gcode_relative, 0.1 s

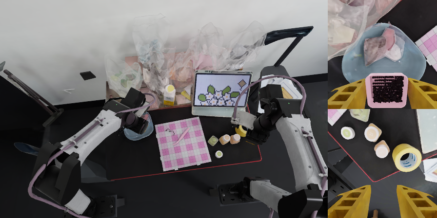R 206 -342 147, 1 -1 -100, 87 -50 1, 35. L 316 104 69, 17 -10 -98, -55 -83 -1, 51. Camera 29 0 882, 39 -2 -92, -9 -100 -1

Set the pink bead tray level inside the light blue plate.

T1 G91 G1 X0.0 Y0.0 Z0.0 A0.0 B0.0 C0.0 S35.6
T2 G91 G1 X-0.6 Y0.6 Z-0.6 A0.0 B0.0 C0.0 S40.5
